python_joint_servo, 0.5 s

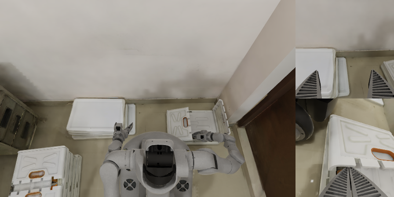R joints -52 -57 -31 -59 -18 38 27, 373 -354 143, 34 46 -82, 92 4 40, 0. L joints 106 -1 -10 -167 -5 59 -7, 354 252 449, 79 -4 -61, -2 -100 3, 119. Camera -176 36 1725, 51 2 -86, 2 -100 -2
right.servo_j([-0.915, -1.000, -0.541, -1.022, -0.313, 0.660, 0.480])
right.gripper.move(0.000)
left.servo_j([1.851, -0.023, -0.175, -2.911, -0.088, 1.023, -0.127])
left.gripper.move(0.119)

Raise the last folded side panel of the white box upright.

right.servo_j([-1.035, -1.099, -0.469, -1.263, -0.223, 0.525, 0.520])
